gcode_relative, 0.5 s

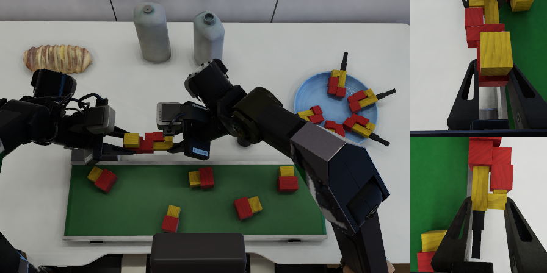R 278 53 98, -4 67 -74, 100 4 -2, 32. L 272 140 96, -1 -83 -55, -100 0 2, 28. Camera 1 2 865, 35 -2 -94, 0 -100 2

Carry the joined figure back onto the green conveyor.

T1 G91 G1 X-59.6 Y42.4 Z1.9 A0.0 B0.0 C-0.2 S0.0
T2 G91 G1 X-59.5 Y42.2 Z1.9 A0.0 B0.0 C0.0 S0.0
